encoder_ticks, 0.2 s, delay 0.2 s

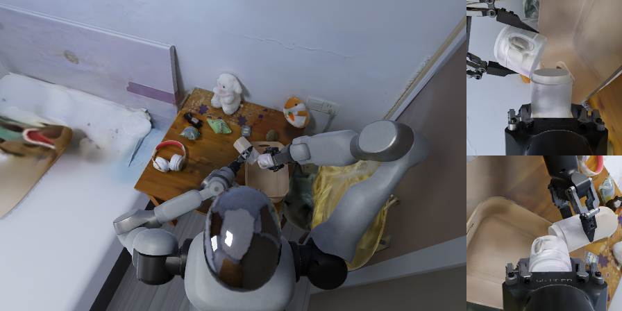R joints -111 -67 46 114 54 1 -7, 476 -119 198, 33 37 -87, 82 33 46, 65. L joints 43 -54 29 -114 72 25 36, 533 -40 186, 81 -47 -35, -12 45 -89, 66. Camera -113 9 1271, 50 2 -87, 2 -100 -1
780,1283,2571,3342,2657,2061,1969,65,2534,1437,2383,756,2872,2330,2452,66

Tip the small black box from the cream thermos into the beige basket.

750,1288,2536,3317,2578,2108,1977,24,2532,1405,2436,784,3053,2304,2490,25
